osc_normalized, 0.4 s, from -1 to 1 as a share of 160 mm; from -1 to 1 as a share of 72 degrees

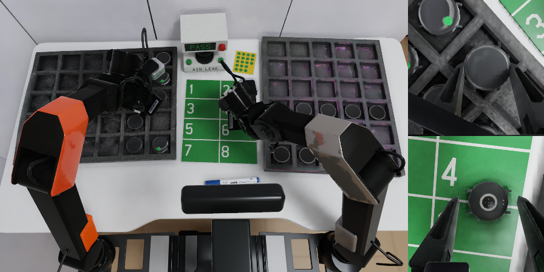R 353 -83 36, 54 4 -84, 6 -100 0, 59. L 404 158 57, 39 -38 -84, -69 -72 1, 46. Camera 9 25 790, 35 1 -94, -2 -100 -2

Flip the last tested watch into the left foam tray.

[-0.003, 0.001, -0.088, 0.000, 0.000, 0.000, -0.18, 0.013, -0.003, -0.060, 0.000, 0.000, 0.000, 0.33]
